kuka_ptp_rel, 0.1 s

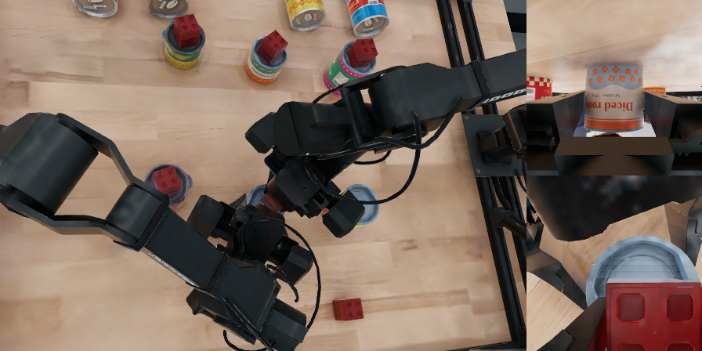R joints 8 120 95 -46 -12 -29, -98 10 92, -25 30 -92, 78 62 -1, 31. L joints -31 136 93 -49 -59 -93, -105 22 31, 74 -45 -51, 52 85 0, 61. Camera -232 206 697, 26 -27 -93, -9 -96 26

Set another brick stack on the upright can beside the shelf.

R: PTP_REL {A1 0.04, A2 0.34, A3 -0.27, A4 0.64, A5 0.02, A6 0.05}
R: GRIP(16.0)
L: GRIP(51.2)
